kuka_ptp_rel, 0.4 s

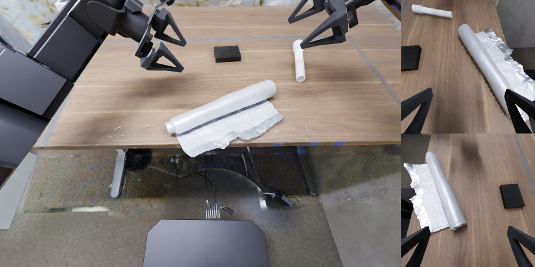R joints -71 35 58 -48 -97 83 76, 645 -202 189, -2 72 -69, 100 3 1, 99. L joints 54 -27 -41 71 79 -62 -71, 600 80 155, -1 -79 -62, -100 1 0, 94. Torso joints 60. Base. Camera 219 25 428, 51 1 -86, 1 -100 0

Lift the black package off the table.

L: GRIP(94.2)
SET_base({forward 19.2, left 3.1, turn_left 0.00})
